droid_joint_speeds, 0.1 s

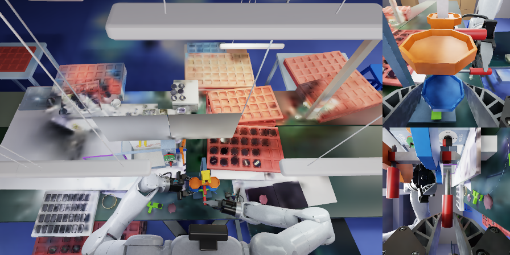R joints -39 -28 -29 -101 124 7 52, 229 -30 149, 18 98 -1, -1 -1 -100, 14. L joints 89 -41 -66 -113 -20 18 -55, 304 34 169, 9 -86 -50, -99 -10 0, 56. Camera 30 56 1284, 49 0 -87, 1 -100 1

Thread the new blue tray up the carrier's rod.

[0.02, -0.03, 0.02, 0.04, 0.03, 0.03, 0.00, 1.00, 0.00, 0.00, 0.00, 0.00, 0.00, 0.00, 0.00, 0.82]
